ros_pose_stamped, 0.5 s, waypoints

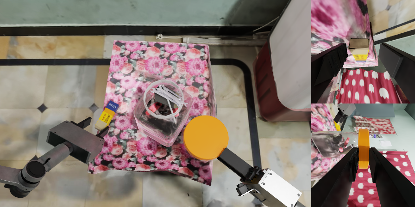R 325 -244 238, 63 78 0, 0 1 100, 19. L 449 137 30, 56 -28 -78, 46 89 0, 61. Camera 240 -89 917, 31 3 -95, 1 -100 -3
right_pose: {position: {x: 0.3246, y: -0.2438, z: 0.2375}, orientation: {x: 0.237, y: 0.668, z: 0.664, w: 0.237}}
right_gripper: {position: 0.0193}
left_pose: {position: {x: 0.4492, y: 0.1366, z: 0.0301}, orientation: {x: 0.222, y: 0.918, z: -0.076, w: 0.321}}
left_gripper: {position: 0.0610}

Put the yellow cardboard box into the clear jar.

right_pose: {position: {x: 0.3247, y: -0.2437, z: 0.2376}, orientation: {x: 0.236, y: 0.668, z: 0.665, w: 0.237}}
right_gripper: {position: 0.0000}
left_pose: {position: {x: 0.4539, y: 0.1348, z: 0.0226}, orientation: {x: 0.221, y: 0.918, z: -0.076, w: 0.322}}
